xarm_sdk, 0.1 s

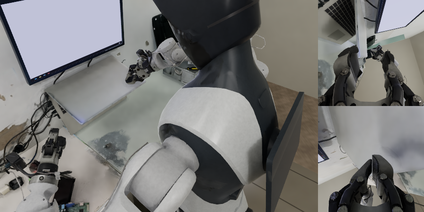R 478 -120 230, 68 47 -56, -46 -33 -83, 0. L 435 265 227, 67 -71 19, -26 1 97, 40. Camera -137 415 786, 46 -58 -67, -78 -62 0
right.set_servo_cartesian([478.5, -120.5, 230.3, -124.3, -0.8, -55.0])
right.set_gripper_position(0)
left.set_servo_cartesian([435.2, 265.0, 227.0, 78.8, -10.2, 45.3])
left.set_gripper_position(280)

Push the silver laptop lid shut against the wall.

right.set_servo_cartesian([481.1, -118.6, 210.4, -124.7, -0.5, -54.9])
left.set_servo_cartesian([434.9, 264.1, 226.2, 78.7, -10.0, 45.2])
